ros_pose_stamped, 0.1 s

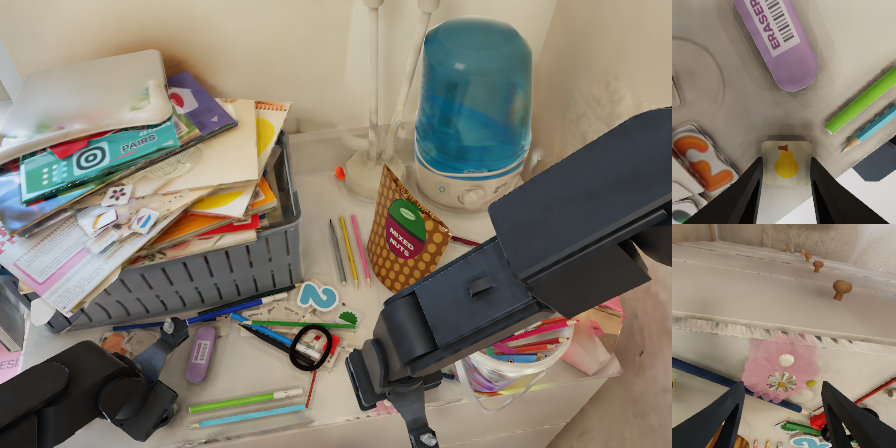R 410 -38 34, 19 3 -98, -15 99 0, 59. L 432 271 20, 14 -15 -98, -69 -72 1, 36. Camera 114 82 765, 62 -11 -78, -17 -98 0
right_pose: {position: {x: 0.4097, y: -0.0380, z: 0.0336}, orientation: {x: -0.074, y: 0.993, z: 0.006, w: 0.094}}
right_gripper: {position: 0.0588}
left_pose: {position: {x: 0.4325, y: 0.2706, z: 0.0200}, orientation: {x: 0.924, y: -0.369, z: 0.091, w: 0.043}}
left_gripper: {position: 0.0363}

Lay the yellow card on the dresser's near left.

right_pose: {position: {x: 0.4108, y: -0.0382, z: 0.0265}, orientation: {x: -0.073, y: 0.993, z: 0.008, w: 0.092}}
right_gripper: {position: 0.0601}
left_gripper: {position: 0.0306}
